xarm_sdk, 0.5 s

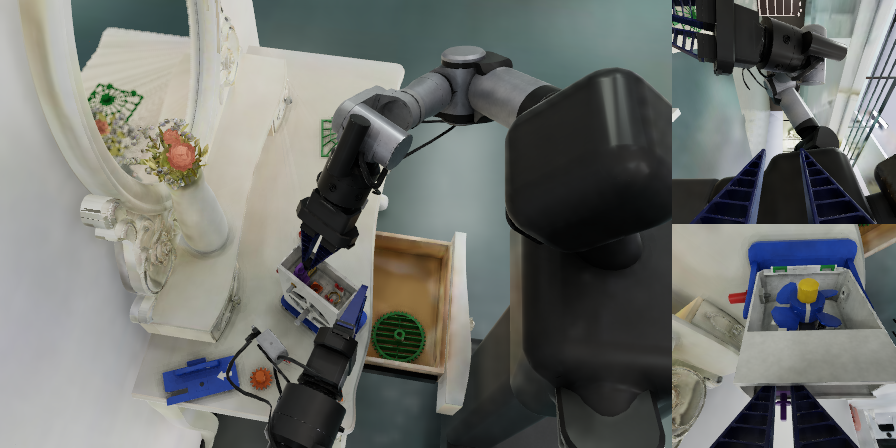R 391 -95 202, 28 39 -87, -85 53 -4, 16. L 287 28 375, -22 -98 0, 0 0 100, 36. Camera 280 334 1124, 7 -49 -87, -99 -14 0
right.set_servo_cartesian([390.9, -95.0, 201.6, -177.7, 28.9, -120.7])
right.set_gripper_position(129)
left.set_servo_cartesian([286.7, 28.1, 374.7, 90.0, 0.2, -12.4])
left.set_gripper_position(296)

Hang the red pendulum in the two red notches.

right.set_servo_cartesian([387.8, -99.9, 210.6, -177.7, 28.9, -120.6])
right.set_gripper_position(252)
left.set_servo_cartesian([289.0, 24.6, 334.2, 97.0, -10.3, -3.1])
left.set_gripper_position(238)
